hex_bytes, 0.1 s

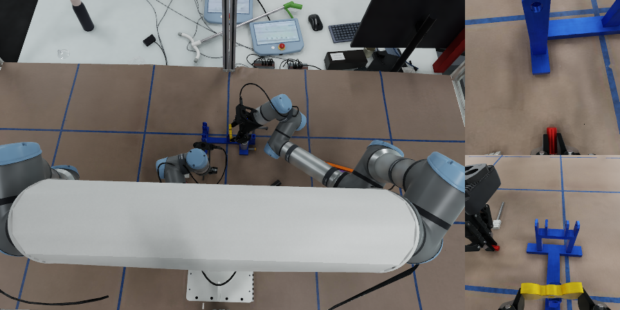R 18 1403 713, -64 77 -4, -5 0 100, 72. L -109 1487 557, 2 98 19, 99 0 -11, 14. Camera 1505, 1 92 40, 100 -1 0

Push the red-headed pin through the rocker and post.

80780D8067E380382EA238047FC7AC7F88027FEA9E
